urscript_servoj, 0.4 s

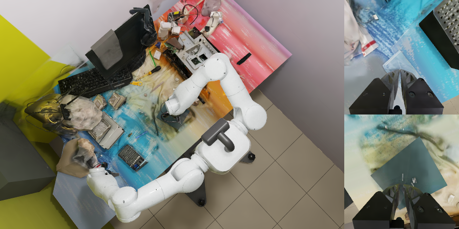R joints -157 83 136 -109 127 42 -16, 294 0 64, -1 0 -100, 94 -35 -1, 10. L joints 127 26 -73 -82 -67 21 -36, 281 558 36, 0 0 -100, -57 -82 0, 1. Camera 87 207 1494, 15 -13 -98, -66 -75 -1
servoj([-2.7442, 1.4433, 2.3685, -1.9100, 2.2199, 0.7305, -0.2846]) # right
rq_move(222) # right
servoj([2.2095, 0.4469, -1.2655, -1.4315, -1.1720, 0.3730, -0.6309]) # left
rq_move(252) # left

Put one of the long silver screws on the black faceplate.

rq_move(223) # right
servoj([2.2393, 0.4378, -1.2875, -1.4116, -1.1687, 0.3667, -0.6330]) # left
rq_move(254) # left
